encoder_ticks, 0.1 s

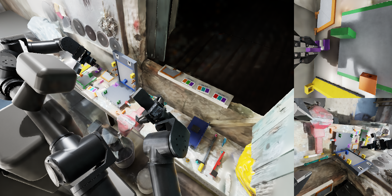R joints 21 -66 -30 -149 -34 36 53, 334 -180 244, 32 73 -60, 92 -11 37, 107. L joints -54 76 -65 -91 -75 -45 -27, 497 455 39, 50 3 -86, -8 100 -1, 10. Camera 12 -461 824, 48 41 -77, 65 -76 0
2287,1300,1708,348,1662,2461,2653,107,1432,2907,1310,1012,1189,1539,1739,10

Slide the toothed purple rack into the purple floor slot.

2287,1300,1708,348,1662,2461,2653,107,1424,2911,1314,1008,1197,1526,1733,0
